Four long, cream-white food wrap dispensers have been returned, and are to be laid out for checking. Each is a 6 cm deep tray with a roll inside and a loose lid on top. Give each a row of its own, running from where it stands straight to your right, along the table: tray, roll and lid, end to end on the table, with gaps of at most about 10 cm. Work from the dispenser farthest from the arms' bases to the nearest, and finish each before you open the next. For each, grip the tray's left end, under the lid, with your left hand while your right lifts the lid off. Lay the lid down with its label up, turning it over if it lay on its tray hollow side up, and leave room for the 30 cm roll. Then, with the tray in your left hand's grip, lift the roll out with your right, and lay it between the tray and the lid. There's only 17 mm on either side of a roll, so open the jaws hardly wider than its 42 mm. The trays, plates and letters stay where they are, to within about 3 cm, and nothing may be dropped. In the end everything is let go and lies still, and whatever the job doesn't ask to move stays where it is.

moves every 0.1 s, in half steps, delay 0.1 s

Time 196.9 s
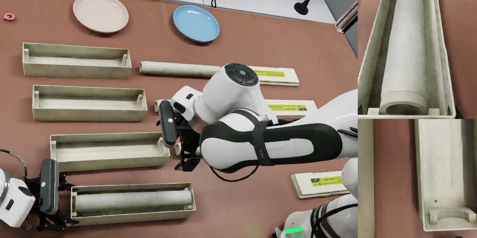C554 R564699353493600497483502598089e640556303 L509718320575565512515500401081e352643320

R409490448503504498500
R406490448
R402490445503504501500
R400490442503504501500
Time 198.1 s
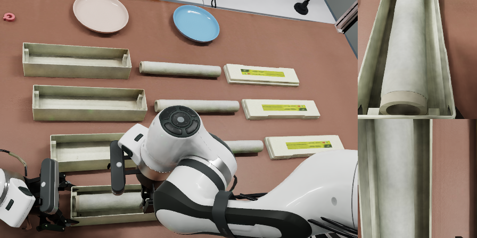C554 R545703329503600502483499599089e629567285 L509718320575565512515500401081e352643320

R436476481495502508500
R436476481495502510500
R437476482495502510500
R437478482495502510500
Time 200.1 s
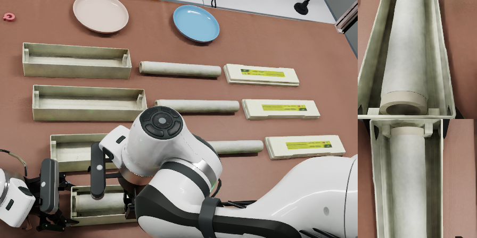C554 R534700324501600500485500599089e626570284 L509718320575565512516500401081e352643320

R504500502
R504500502
R504500502
R504500502
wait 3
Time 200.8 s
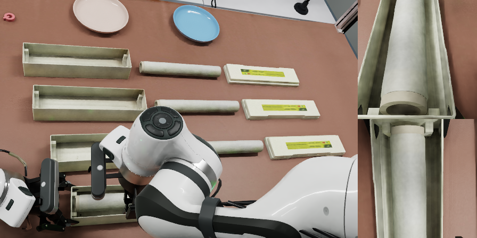C554 R535700324501600500484500599089e626570284 L509718320575565512516500401081e352643320

hold
hold
hold
hold
R501512497501500502460
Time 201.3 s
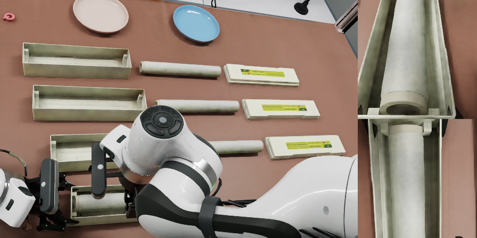C554 R535700325501600500484500599089e626570284 L509718320575565512516500401081e352643320

R501524497499500503460
R500536500501500502460
R498546504501498502475
R494538506503498501492
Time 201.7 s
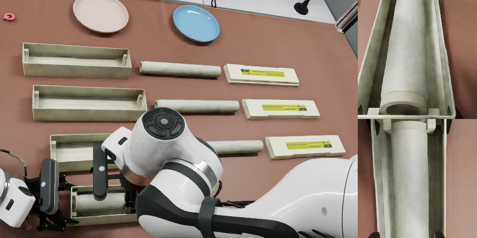C554 R536702324501600499484501599052e626571283 L509718320575565512516500401081e352643320

R491528508
R488516507
R486510504
R484506501
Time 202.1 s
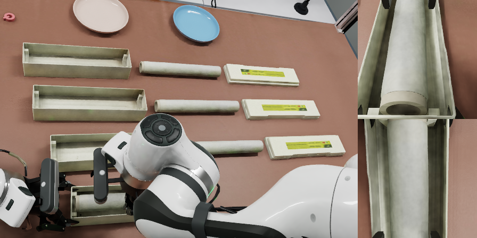C554 R537706324502600500484500599047e624573282 L509718320575565512516500401081e352643320

R484506501
R487506501
R489504502
R494504501
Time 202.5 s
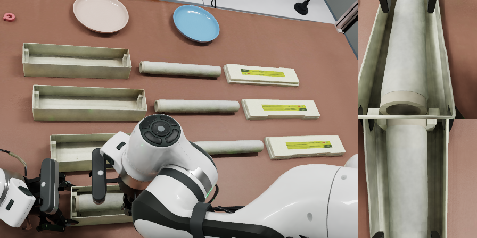C554 R535707324501600500484500599047e623573283 L509718320575565512516500401081e352643320

R496502500
R499502498
R500504500
hold
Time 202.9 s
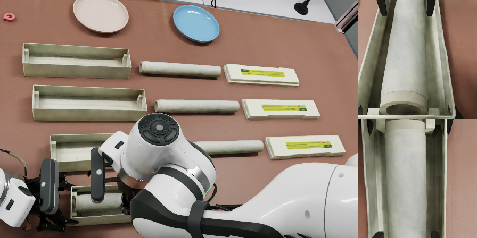C554 R535707324500600500484501599047e623573283 L509718320575565512516500401081e352643320

hold
R500502500
hold
R499502498
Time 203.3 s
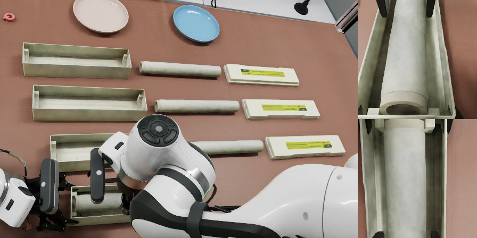C554 R535708325500600500484500599047e622574283 L509718320575565512516500401081e352643320

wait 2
R502502499
hold
R501502502
R501502502
R501506502
R503510501
R503514501
R501516502
R501516502
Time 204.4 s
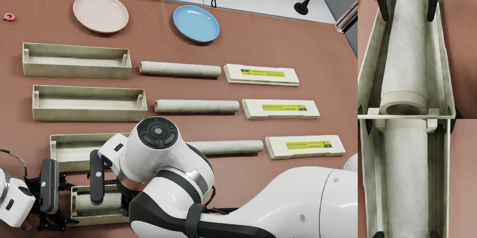C554 R535709324500600500484500599047e622575282 L509718320575565512516500401081e352643320

R501516502
R498514501
R498514501
R498510501
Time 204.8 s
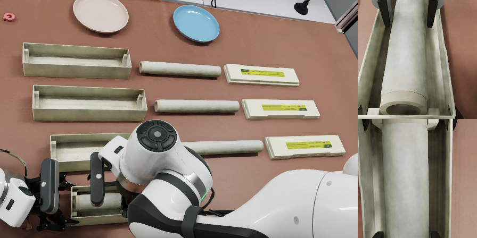C554 R535712324500600500484500599047e621576282 L509718320575565512516500401081e352643320

R497506502
R496502500
R496500500
hold
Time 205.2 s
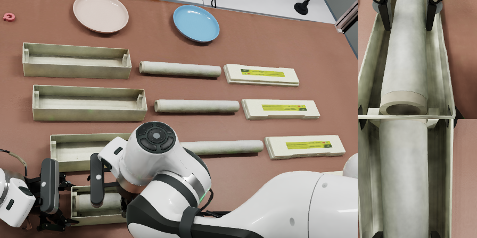C554 R535713325501600500484500599047e620577282 L509718320575565512516500401081e352643320

hold
hold
hold
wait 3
R502500499500500500460
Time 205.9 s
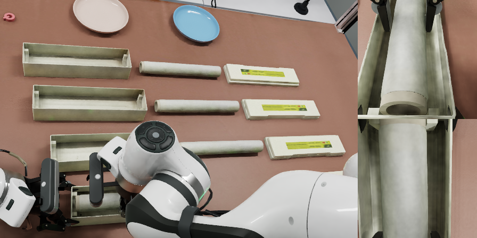C554 R535713325500600500484500599047e620577282 L509718320575565512516500401081e352643320

R502500499500500500460
R502500499500500500460
R500500500500500500460
R500500500500500500460
